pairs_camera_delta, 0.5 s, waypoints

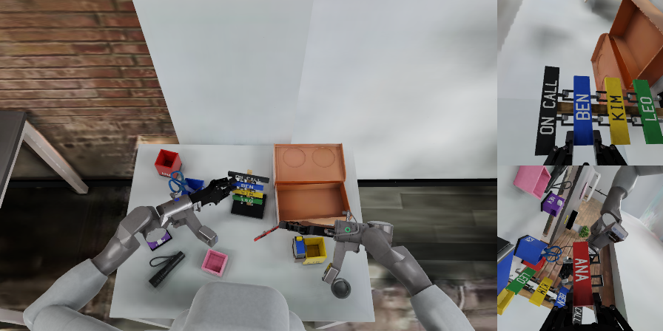R 98 166 1041, -98 -11 18, -18 -3 -98, 24. L -48 56 1105, 85 -37 37, -4 66 75, 24. Camera 1214, 0 -45 -89

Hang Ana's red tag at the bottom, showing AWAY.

R: position x=+0 y=+0 z=+0 grip=-24 | L: position x=+2 y=+2 z=+2 rotation rx=-0.1 ry=+0.1 rz=+0.3 grip=-24
